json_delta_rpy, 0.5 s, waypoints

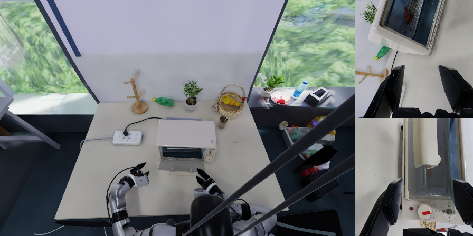R 279 -11 97, 79 59 -20, 25 -1 97, 60. L 301 250 118, 76 -53 -38, -57 -25 -79, 47. Camera -59 76 976, 62 2 -78, 0 -100 -2

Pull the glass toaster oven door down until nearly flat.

{"right": {"position": {"x": -30.0, "y": -0.1, "z": -50.0}, "rotation": {"roll": 1.2, "pitch": 11.2, "yaw": 1.3}, "grip": 0.42}, "left": {"position": {"x": 30.3, "y": -69.9, "z": -10.0}, "rotation": {"roll": 7.9, "pitch": -7.4, "yaw": -8.1}, "grip": 0.51}}
